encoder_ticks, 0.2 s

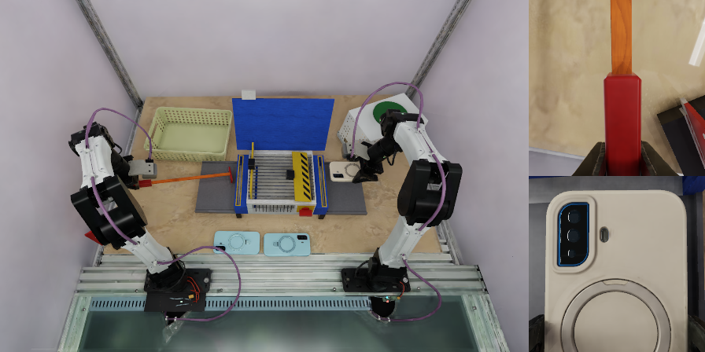R joints -6 106 86 -74 -26 -94, 332 -264 113, -3 44 -90, 100 -4 -6, 75. L joints 30 99 84 -76 5 107, 274 449 130, 3 -8 -100, -97 -23 -1, 16. Camera -166 25 949, 50 1 -87, 0 -100 -1
1975,3255,3022,1204,1749,978,75,2389,3170,3006,1179,2107,3271,16

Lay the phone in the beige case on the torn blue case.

1962,3129,3053,1109,1693,1013,64,2389,3170,3006,1179,2107,3271,0
